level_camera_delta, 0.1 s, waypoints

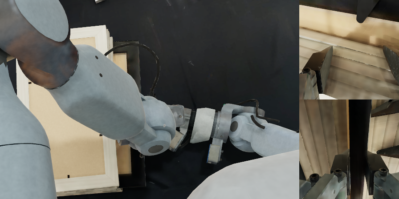R -47 1088 270, -97 3 22, -3 -100 -1, 14. L -80 1059 263, -27 90 34, 8 37 -92, 58. Camera 1175, 0 97 26, 100 0 0

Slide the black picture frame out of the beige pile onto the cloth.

R518508502500500497486 L500500501500501499499
